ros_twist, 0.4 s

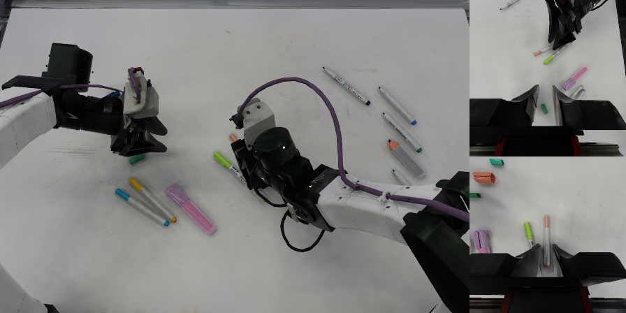R 339 -25 33, 67 42 -62, 53 -85 0, 24. L 351 143 103, 6 -87 -50, -100 -8 2, 33. Camera 4 1 802, 41 1 -91, 1 -100 -1

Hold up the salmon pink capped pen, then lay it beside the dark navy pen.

right_twist: {linear: {x: 0.000, y: -0.001, z: -0.024}, angular: {x: 0.00, y: 0.00, z: 0.00}}
right_gripper: {position: 0.025}
left_twist: {linear: {x: 0.002, y: 0.000, z: 0.002}, angular: {x: 0.00, y: -0.01, z: 0.00}}
left_gripper: {position: 0.033}
